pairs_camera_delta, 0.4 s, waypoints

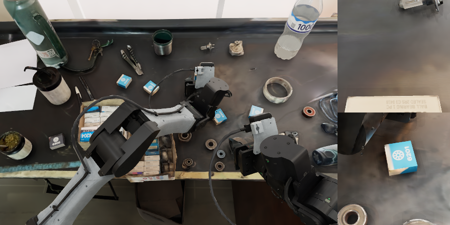R 190 68 613, -22 -40 89, 96 -26 12, 63. L 111 -119 847, 2 -66 75, 100 -1 -4, 66. Camera 708, -3 -49 -87

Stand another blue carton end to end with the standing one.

R: position x=+0 y=-1 z=+1 rotation rx=+0.2 ry=+0.3 rz=-0.1 grip=+1 | L: position x=+2 y=-16 z=-26 rotation rx=-0.2 ry=+0.3 rz=+0.1 grip=+1
